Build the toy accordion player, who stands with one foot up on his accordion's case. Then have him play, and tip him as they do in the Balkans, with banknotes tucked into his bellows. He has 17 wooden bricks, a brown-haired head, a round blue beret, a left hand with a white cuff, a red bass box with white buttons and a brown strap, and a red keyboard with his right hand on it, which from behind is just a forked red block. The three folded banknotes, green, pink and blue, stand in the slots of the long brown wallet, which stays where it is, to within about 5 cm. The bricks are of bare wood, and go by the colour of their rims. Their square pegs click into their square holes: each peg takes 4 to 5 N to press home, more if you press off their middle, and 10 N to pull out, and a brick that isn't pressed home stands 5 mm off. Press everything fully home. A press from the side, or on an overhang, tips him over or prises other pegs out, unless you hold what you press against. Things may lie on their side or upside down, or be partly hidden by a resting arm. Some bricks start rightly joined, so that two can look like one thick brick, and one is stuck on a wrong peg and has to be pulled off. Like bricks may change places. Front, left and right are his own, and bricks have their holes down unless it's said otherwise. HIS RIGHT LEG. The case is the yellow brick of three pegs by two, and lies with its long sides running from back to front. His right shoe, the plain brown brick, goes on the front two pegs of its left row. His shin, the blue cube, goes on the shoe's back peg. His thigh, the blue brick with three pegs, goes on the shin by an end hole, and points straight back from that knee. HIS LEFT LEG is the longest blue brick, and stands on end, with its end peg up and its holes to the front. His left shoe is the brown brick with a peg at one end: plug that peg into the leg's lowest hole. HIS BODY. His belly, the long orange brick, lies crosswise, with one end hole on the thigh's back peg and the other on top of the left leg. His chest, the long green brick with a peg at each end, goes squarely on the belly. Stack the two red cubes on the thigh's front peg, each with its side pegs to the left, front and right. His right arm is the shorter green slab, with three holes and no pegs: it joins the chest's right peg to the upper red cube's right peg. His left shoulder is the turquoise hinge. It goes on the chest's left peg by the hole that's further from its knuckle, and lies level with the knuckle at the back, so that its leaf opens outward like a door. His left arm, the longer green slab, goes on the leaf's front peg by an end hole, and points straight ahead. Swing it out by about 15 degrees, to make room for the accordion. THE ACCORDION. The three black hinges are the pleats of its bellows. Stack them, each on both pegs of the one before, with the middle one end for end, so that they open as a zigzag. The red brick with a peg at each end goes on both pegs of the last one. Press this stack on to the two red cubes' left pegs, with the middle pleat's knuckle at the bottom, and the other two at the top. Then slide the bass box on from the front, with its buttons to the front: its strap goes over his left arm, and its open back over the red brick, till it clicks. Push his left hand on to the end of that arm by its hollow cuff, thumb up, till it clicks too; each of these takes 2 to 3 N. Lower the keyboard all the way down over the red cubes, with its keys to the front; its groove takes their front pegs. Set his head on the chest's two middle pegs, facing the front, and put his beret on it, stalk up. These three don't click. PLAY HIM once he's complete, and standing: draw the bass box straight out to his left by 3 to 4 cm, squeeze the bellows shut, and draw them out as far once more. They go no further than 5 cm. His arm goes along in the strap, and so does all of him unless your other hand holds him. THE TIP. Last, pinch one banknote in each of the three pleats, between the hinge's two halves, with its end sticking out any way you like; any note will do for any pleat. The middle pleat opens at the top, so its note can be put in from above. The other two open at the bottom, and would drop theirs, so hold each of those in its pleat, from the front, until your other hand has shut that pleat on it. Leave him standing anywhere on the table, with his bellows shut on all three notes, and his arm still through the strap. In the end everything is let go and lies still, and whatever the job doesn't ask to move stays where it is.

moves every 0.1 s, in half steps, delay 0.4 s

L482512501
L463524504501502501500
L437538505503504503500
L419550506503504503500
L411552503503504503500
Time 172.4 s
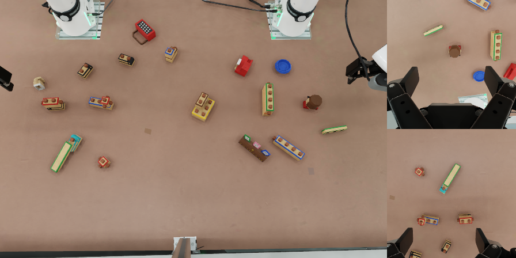C571 R376656328503600499400503503089e366597447 L626665336509599505403508524088e625596452

L409554504501504504500
L409554504501504504500
L409554504
L433540504501500504500
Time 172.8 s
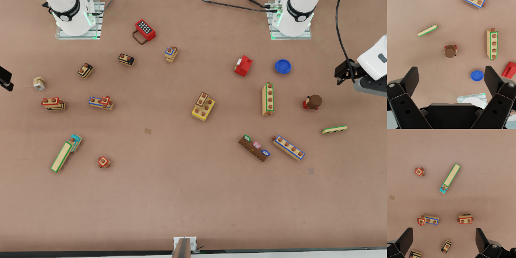C571 R376656328503600499400503503089e366597447 L617671337509599507404507528088e624597451

L430540504501500504500
L428542504501502504500
L418548504501502504500
L430538504
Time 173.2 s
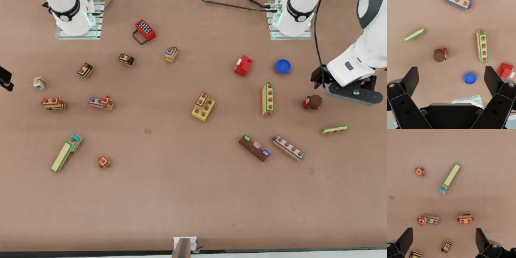C571 R376656328503600499400503503089e366597447 L605678338509599509405506531088e622597449

L428542504501500504500
L425542503501500504500
L418548504501502504500
L432538505
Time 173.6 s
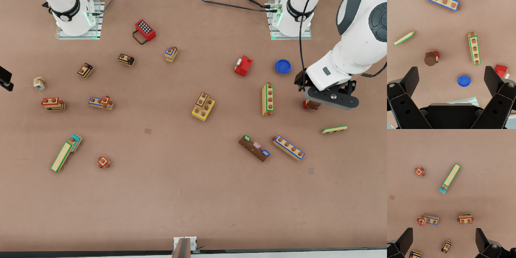C571 R376656328503600499400503503089e366597447 L595685339509599510406505534088e620598447

L429542505503500503500
L425542503503500503500
L416546503503502503500
L429536499
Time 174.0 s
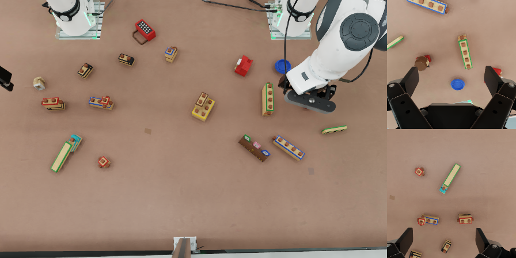C571 R376656328503600499400503503089e366597447 L586691340508599511407504536088e618599444

L425538498503500503500
L422538495503500503500
L414542494503502503500
L427532494
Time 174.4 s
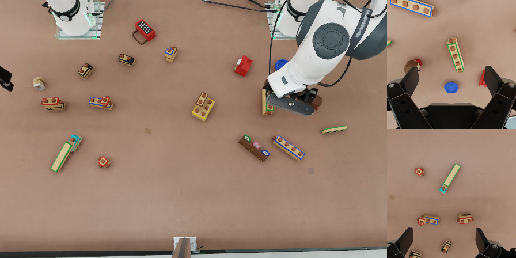C571 R376656328503600499400503503089e366597447 L576698342509599513408503538088e616601440

L424536493
L421538493501500501500
L415542493503502500500
L431534492
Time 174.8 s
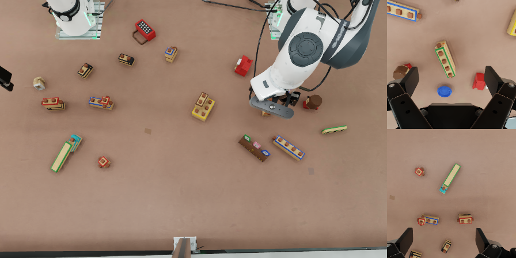C571 R376656328503600499400503503089e366597447 L568703343509599515408502540088e613603436

L427536491503502500500
L425540489
L418542490501502499500
L434534490
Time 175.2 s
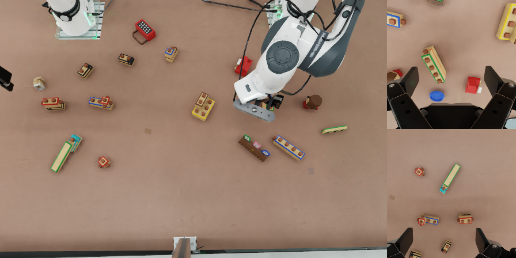C571 R376656328503600499400503503089e366597447 L556710344508598517409500542088e609607431

L428536489500502497500
L427540488500504497500
L418544490
L434534490
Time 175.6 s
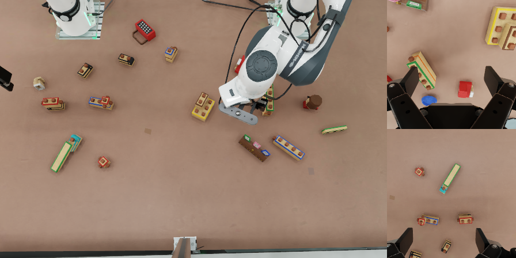C571 R376656328503600499400503503089e366597447 L546716345508598520410499543088e605611426

L432538491499502496500
L430540491500504494500
L423546492500504494500
L437536493
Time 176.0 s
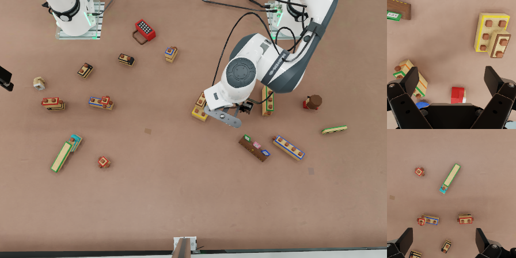C571 R376656328503600499400503503089e366597447 L536722346508597521411498545088e600617421

L437544495502502496500
L438548497503502494500
L434554498503502494500
L448540496500502494500
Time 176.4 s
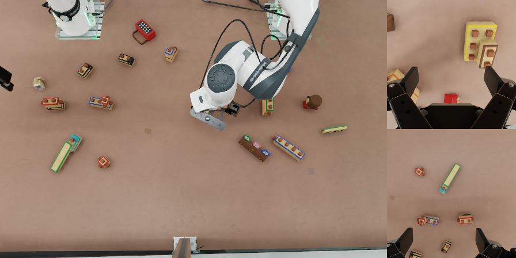C571 R376656328503600499400503503089e366597447 L526729346509597521412498548088e595623417

L452546498
L462546500500500494500
L467544500
L478532496
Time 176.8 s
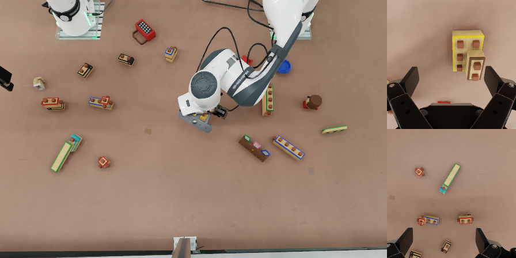C571 R376656328503600499400503503089e366597447 L517737347510597523413498549088e589631414

L486530496
L493526495
L497522497
L496520496
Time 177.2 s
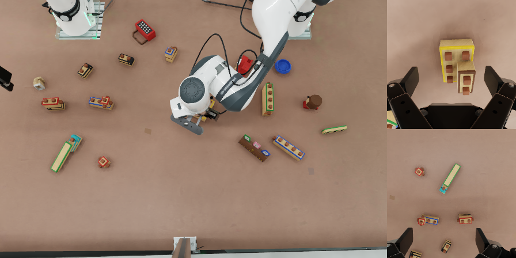C571 R376656328503600499400503503089e366597447 L512744348511597524413498550088e586637412

L495516494
L495516494
L496518496
L497518497
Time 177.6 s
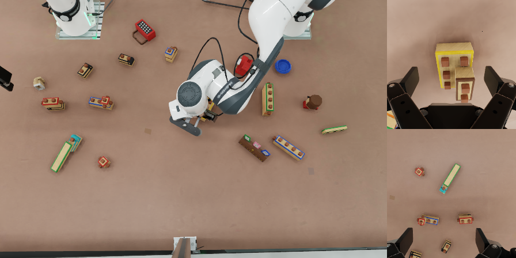C571 R376656328503600499400503503089e366597447 L512748349512596525413498550088e584640411

L499520499
L499516499
L500510497
L500506497
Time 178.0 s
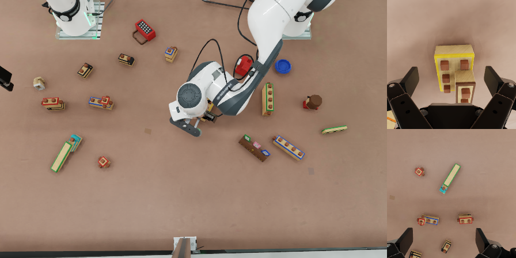C571 R376656328503600499400503503089e366597447 L512750349512596525413498550088e584641411

L500502497
hold
hold
hold
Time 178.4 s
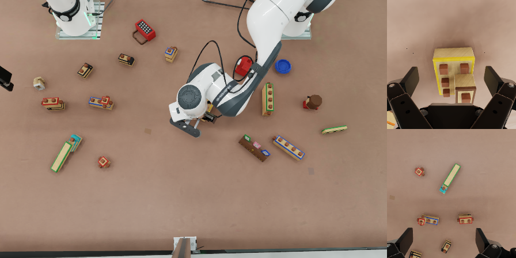C571 R376656328503600499400503503089e366597447 L512752350512596525413498550088e584641410

hold
hold
hold
L504498499
L504496499
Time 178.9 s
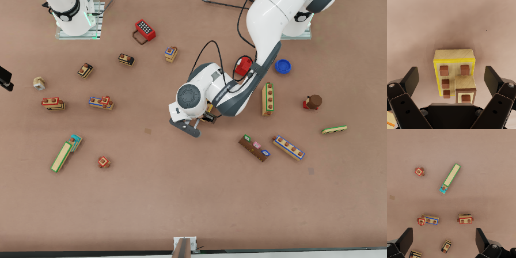C571 R376656328503600499400503503089e366597447 L512752349512596523413499550088e584641411

L504496499
L504496499
L504496499
L503496500
L503496500
L501496501
L501496501
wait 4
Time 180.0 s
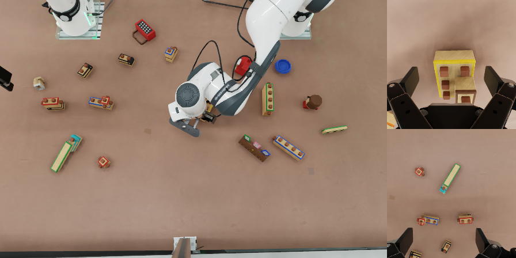C571 R376656328503600499400503503089e366597447 L512752349513597522413500549088e584641411

hold
L501518504
L504532507
L504536507
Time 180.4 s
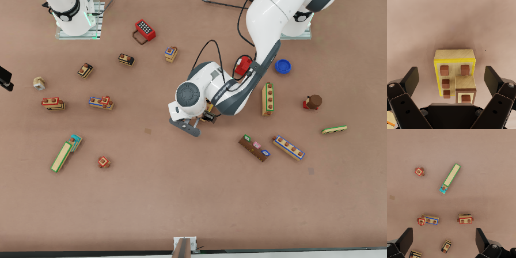C571 R376656328503600499400503503089e366597447 L512752349513597523413500550088e584641411

L504538507
L501536507
L498532504
L497530503
L496530501
L494530500
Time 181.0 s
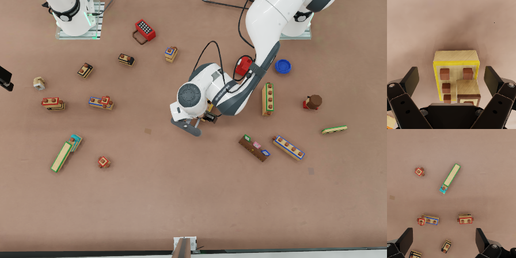C571 R376656328503600499400503503089e366597447 L513757351513597523413500550088e584641411

L494530500
L493528498
L492524497
L493520495
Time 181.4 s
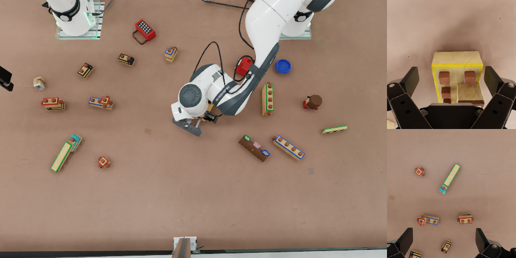C571 R376656328503600499400503503089e366597447 L514759352513596523413500550088e584641411

L492516494
L492514494
L492514494
L490514495
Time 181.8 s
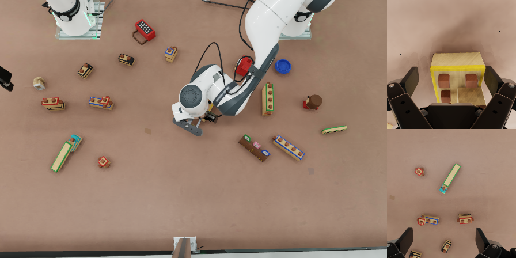C571 R376656328503600499400503503089e366597447 L514761352513596523413500550088e584641411

L492514494
L490514495
L490514495
L490514495
L490514495
L490514495
L492514494
L492510494
L492506494
L492500494
L492498491
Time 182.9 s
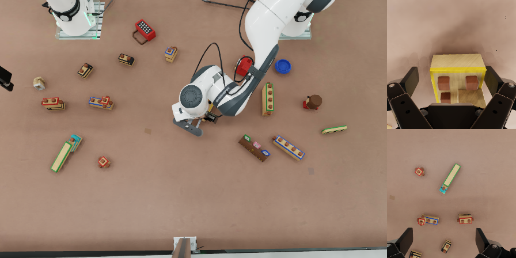C571 R376656328503600499400503503089e366597447 L514762352513597523413500550088e584642410

L492498494
L493500495
L494500497
L494500497
